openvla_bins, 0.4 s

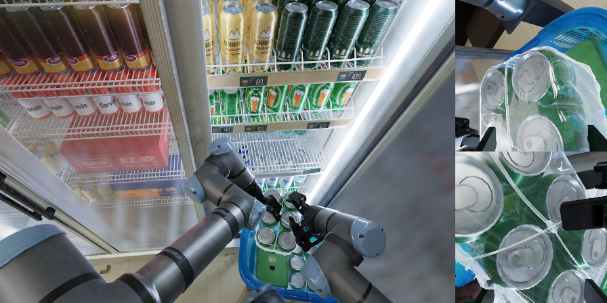R 226 200 805, -24 5 97, -49 -87 -8, 88. L 139 225 801, 52 77 36, -64 7 77, 88. Camera 890, 0 -60 -80

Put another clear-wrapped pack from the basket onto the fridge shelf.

130 125 128 128 128 128 255 129 126 128 131 128 127 255
